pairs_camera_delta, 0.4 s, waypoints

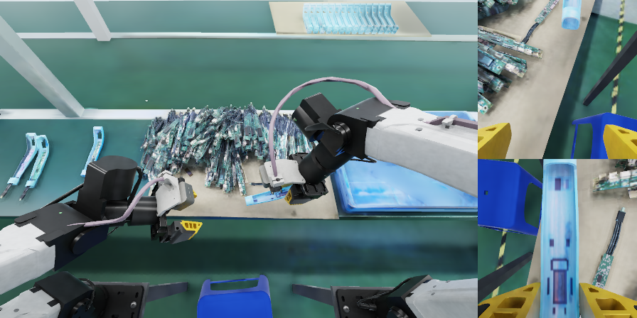R 114 76 493, -35 57 75, -21 -82 52, 24. L -103 116 479, 79 13 59, 28 79 -55, 66. Camera 559, -1 -49 -87

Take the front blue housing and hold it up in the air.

R: position x=-24 y=-12 z=-3 rotation rx=+1.9 ry=-1.7 rz=+1.4 grip=-11 | L: position x=+51 y=-26 z=-3 rotation rx=+3.8 ry=+3.7 rz=+3.1 grip=+1
